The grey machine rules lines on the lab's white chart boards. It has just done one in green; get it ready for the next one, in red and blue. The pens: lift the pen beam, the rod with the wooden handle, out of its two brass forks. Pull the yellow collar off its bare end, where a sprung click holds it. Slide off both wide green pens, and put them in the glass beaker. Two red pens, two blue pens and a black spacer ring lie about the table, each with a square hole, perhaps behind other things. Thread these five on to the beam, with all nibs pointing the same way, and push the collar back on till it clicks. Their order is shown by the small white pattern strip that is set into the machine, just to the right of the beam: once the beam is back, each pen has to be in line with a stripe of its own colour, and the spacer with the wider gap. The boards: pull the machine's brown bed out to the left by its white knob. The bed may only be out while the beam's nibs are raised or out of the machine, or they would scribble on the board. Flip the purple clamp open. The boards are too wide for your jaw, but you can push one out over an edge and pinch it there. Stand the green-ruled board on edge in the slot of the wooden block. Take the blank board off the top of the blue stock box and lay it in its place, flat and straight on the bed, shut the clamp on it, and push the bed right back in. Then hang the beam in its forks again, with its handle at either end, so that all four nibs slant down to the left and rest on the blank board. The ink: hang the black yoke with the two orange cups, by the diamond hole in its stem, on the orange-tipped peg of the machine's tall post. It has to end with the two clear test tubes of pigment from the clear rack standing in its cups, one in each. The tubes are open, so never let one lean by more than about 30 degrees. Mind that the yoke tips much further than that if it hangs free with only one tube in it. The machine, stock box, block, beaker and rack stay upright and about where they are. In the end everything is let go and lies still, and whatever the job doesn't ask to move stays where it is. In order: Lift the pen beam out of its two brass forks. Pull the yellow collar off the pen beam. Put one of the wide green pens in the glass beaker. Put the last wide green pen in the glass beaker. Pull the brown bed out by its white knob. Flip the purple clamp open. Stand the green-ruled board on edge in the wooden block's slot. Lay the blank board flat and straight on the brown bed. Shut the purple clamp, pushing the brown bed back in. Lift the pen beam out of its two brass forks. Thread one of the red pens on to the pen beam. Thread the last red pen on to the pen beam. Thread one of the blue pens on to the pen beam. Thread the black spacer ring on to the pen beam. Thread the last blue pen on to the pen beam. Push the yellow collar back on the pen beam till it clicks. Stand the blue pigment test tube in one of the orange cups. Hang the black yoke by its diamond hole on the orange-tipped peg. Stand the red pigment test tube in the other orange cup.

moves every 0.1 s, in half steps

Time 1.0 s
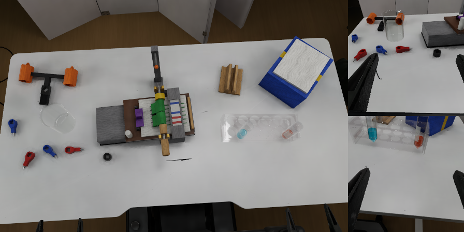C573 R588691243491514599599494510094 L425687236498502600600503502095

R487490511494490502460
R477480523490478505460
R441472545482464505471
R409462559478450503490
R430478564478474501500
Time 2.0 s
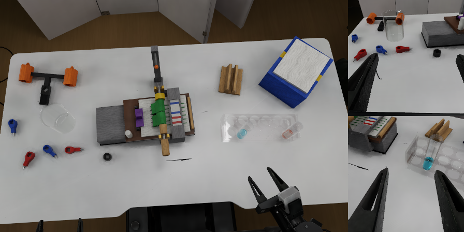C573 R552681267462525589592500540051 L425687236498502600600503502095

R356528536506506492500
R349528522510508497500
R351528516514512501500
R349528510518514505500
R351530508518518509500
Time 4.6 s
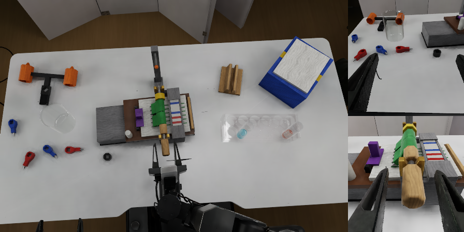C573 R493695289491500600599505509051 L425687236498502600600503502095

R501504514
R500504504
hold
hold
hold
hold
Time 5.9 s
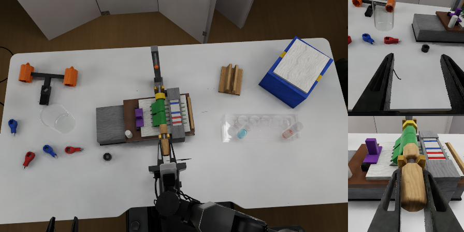C573 R493697290490501600599503510022 L428686238505516599598482498057

R502498500500500502479 L526464535461508448500
R502498500500500502479 L530462544459508446500
R500474500 L541460552457512446500
R502450500 L545456559459512446500
R503418510500486500490 L551456563461512446500
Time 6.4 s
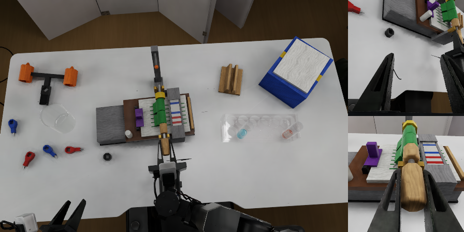C573 R492692290488502599599501512022 L438679249528543586577436507057

R505396520498472500490 L548456569461510446500
R517402527498454500490 L552456569459510446500
R521418527496440500490 L550456571457506446500
R527448523498438498490 L550456569459506446500
R525466519502438502490 L550458569459504446500
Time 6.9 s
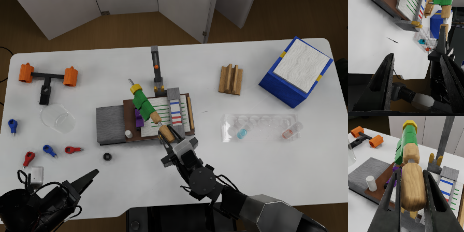C573 R492675295440506580580501560022 L451670264558550564537413534057

R521480513506438504490 L548456567459506448500
R521490513508440504490 L550456567461510448500
R532484504512440505490 L548460567463510452500
R540478496516440505490 L549468563466510458500
R563468477512444503490 L547486551481506475500
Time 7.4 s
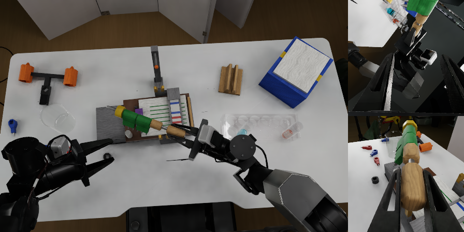C573 R496672293407500536536498593022 L462663277580540544505422562057

R578462462510444499490 L546502539493504490500
R570460464508460500490 L529502520
R554466473506476500490 L512496509
R527486483502490500490 L502494506
R510492495 L502492506
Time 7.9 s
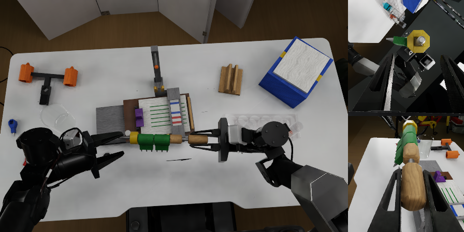C573 R510666284400499504504494600022 L468664281583538541502424565057

L502492506
L502492504
L502494504
L500496502
hold
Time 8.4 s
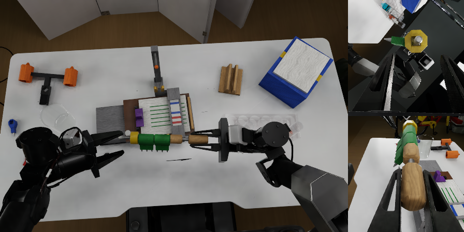C573 R510666284400499504504494600022 L468663282583537541502424565057

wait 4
L510506507
L521512513498500500500
L529518514
L531520512
L528516510
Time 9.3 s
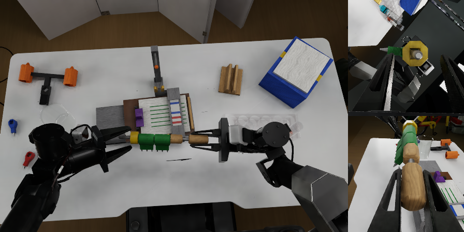C573 R510666284400499504504494600022 L473665285583537542502424565057

L524514509
L514510505
L506506500
L500504498
hold
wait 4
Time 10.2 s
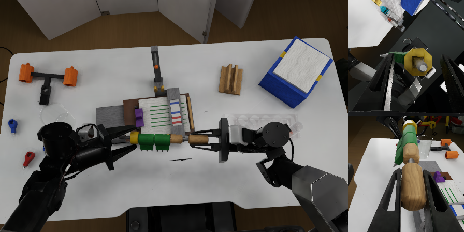C573 R510666284400499504504494600022 L476667286583537541502424565057

L500500500498500500460
L500500500498500500460
L500500500498500500460
L500500498500500500472
L500500500500500500472
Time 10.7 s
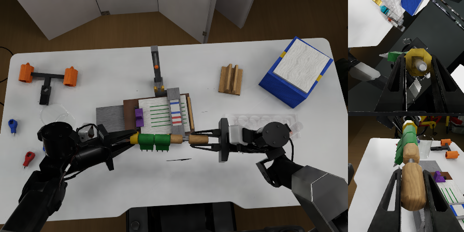C573 R510666284400499504504494600022 L476667286583538541502424565029

L502500500500500500472
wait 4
L490496499
L478494499
L466496500
L456498504
L438500507
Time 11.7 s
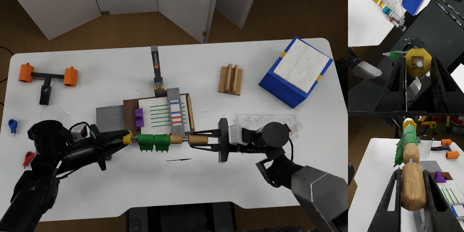C573 R510666284400499504504494600022 L470667286583538540503424565029

L428502506
L434502504
L444502503500498500490
R498502498 L460506492510502507490
R496502496 L469512480517504513490
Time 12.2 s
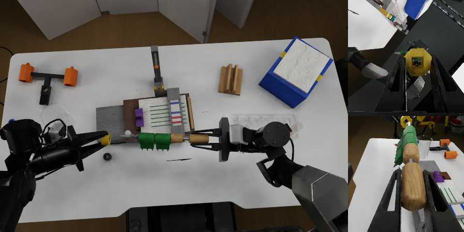C573 R510666285400499505505493600022 L457668285582539541507421561029

R496502498 L480520461527512523490
R498502498 L487526447536516530490
L503534436538524536490
L514542429538530540490
L530546430536536540490
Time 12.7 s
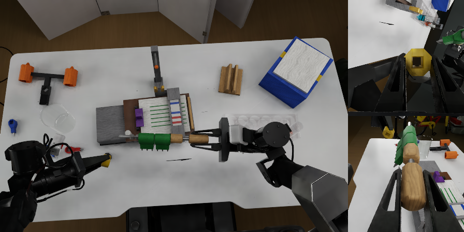C573 R510666285400499505505493600022 L456676273577550539539414532029

L540550434536538538490
L547550438536542538490
L551548439534544538490
L551544447536546534490
L547540452536548532490
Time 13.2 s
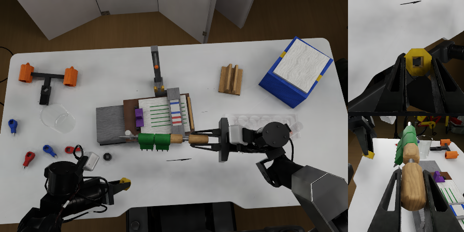C573 R510666285400499504504494600022 L467689259570565531571431485029

L542540464536548530490
L539540474536548530490
L537544488536548530490
L538546496534548530490
L544550506532546532490
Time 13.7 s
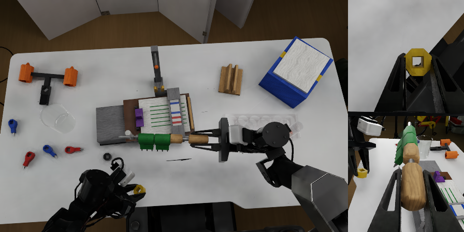C573 R510666284400499504504494600022 L477700255561575527567470432029

L547552513532548532490
L549562513528546530490
L549566515527542527490
L532566506515528519490
L514564499504512508490
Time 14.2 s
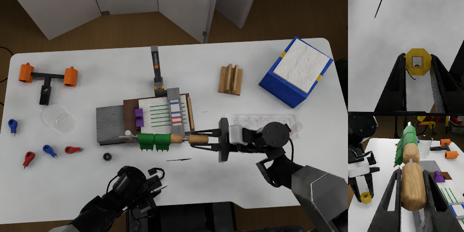C573 R510666284400499504504494600022 L487715258553581525544500410029

L500550498
L496538498
L498518500
L498508500
hold
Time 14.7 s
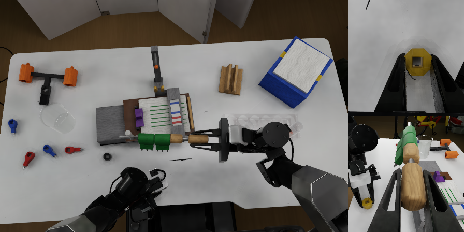C573 R510666284400499504504494600022 L487721258552582525543500410029

hold
R500500500514500499490 L500500500500500500518
R500500500526500499490 L500500500500500500518
R500500500542500498490 L492478498500500500514
R500502500556500497490 L484456495
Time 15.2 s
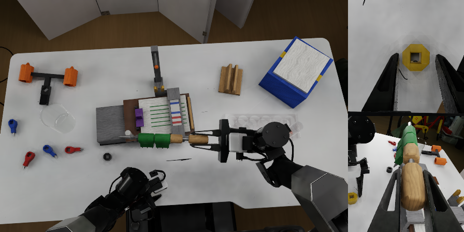C573 R510666285400499504505474596022 L486721257551583523543499410045

R500502500560500497490 L480414505512502499500
R500502500562500497490 L477384515524506499500
R500502500562500497490 L477362527534512500500
R500500498562500497490 L476354535540516502500
R500500498562500499490 L476352541544522504500
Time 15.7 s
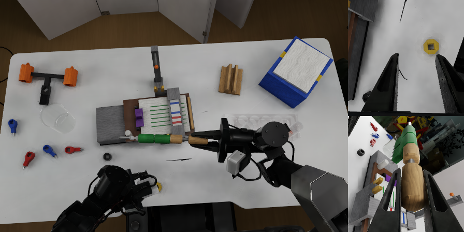C573 R510666284400499504503420560022 L480692261551578536530523407045

R500500498564500499490 L476354541544530504500
R500502498562500497490 L473362547544530508500
R500502498558498497490 L473368553543530512500
R500500498542498498490 L481396551536524506500
R500498500530500500490 L485422551526516501500
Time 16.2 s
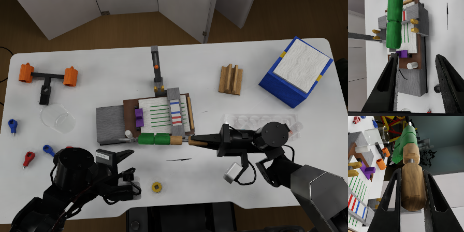C573 R510667284400499503501401515022 L474662272557567548502557418045

R500500502516500501490 L494460546518510501500
L502474544514506499500
L512498533508504500500
L521516527
L515514513
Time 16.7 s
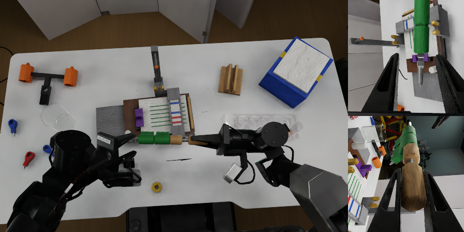C573 R510667284400499503502401510022 L476659281559563551498564423045

L506510502
hold
hold
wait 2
L510510505
L520524509498500502500
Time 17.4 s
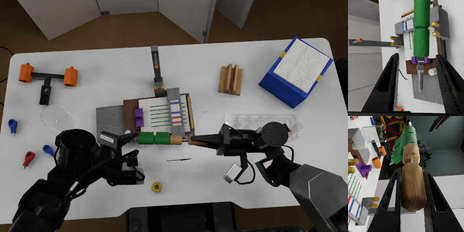C573 R510667284400499503502401510022 L477660281559563551498564423045

L525534511
L529538516496500502500
L525534515
L521528515
L512516509
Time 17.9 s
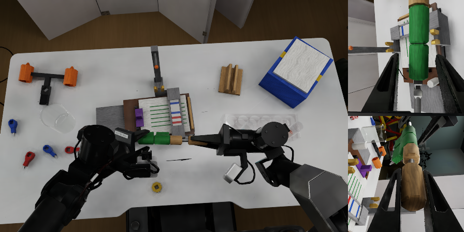C573 R510667284400499503502401510022 L483668285558564550497563422045

L504508502
hold
hold
hold
hold
L500500500500500500460
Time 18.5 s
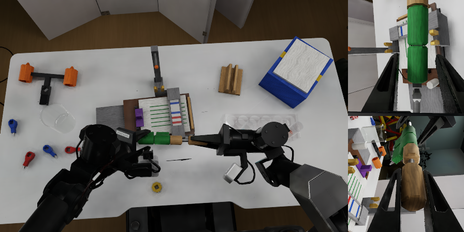C573 R510667284400499503502401510022 L484668285558565550497562422045

L500500500500500500460
L500500500500500500469
L500500500500500500479
L500500500500500500480
L500500500500500500480
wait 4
L480498501
L462494502504500500490
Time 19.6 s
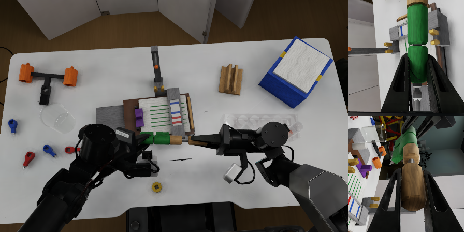C573 R510667284400499503501401511022 L482668285558564549496563422021

L436498503
L424498500
L412498501
L406498503
L403498509496492498490
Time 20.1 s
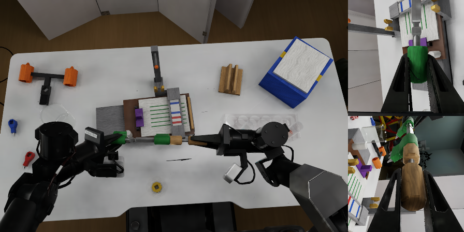C573 R510667284400499502501401510022 L464669285558564550496563423021

L405498513494488498490
L412500529482466495490
L422502544472446490490
L427506550468440490490
L429508550468438490490
